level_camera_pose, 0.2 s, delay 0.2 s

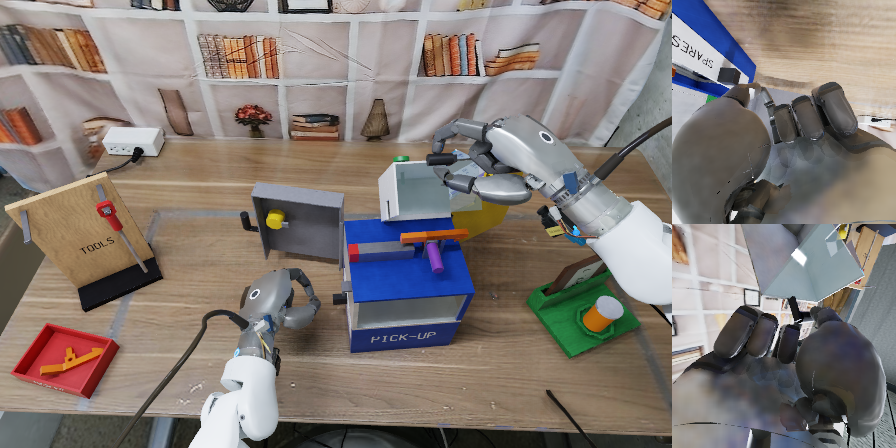R 139 402 436, -75 53 40, 5 65 -76, 14, tips -51 -144 235, -49 -167 234, -21 -135 138, -1 -137 134, 13 -143 127. L -39 706 399, 54 76 36, -57 1 82, 0, tips -55 162 209, -56 169 211, -33 154 123, -15 157 118, 1 164 112. Camera 789, 0 78 63, 100 0 0
R535600359425553540505565424014t500500500i500500500m500500500r500500500l500500500 L490677350554576536443501582000t500500500i500500500m500500500r500500500l500500500

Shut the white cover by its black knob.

R536606346425550544505570429000 L490677350554576536444501583000
